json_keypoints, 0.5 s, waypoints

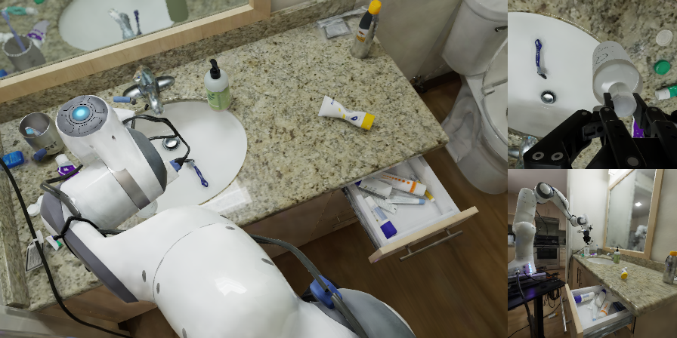R 618 -111 187, 16 -3 -99, 19 98 0, 26. Camera 195 -18 979, 26 -33 -91, -78 -62 0
{"arm": {"points": [598.7, -107.6, 305.2, 613.9, -133.7, 186.8, 622.8, -88.6, 186.9]}}

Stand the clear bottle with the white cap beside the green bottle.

{"arm": {"points": [586.1, -313.6, 324.8, 600.6, -328.8, 206.2, 607.1, -309.7, 206.3]}}
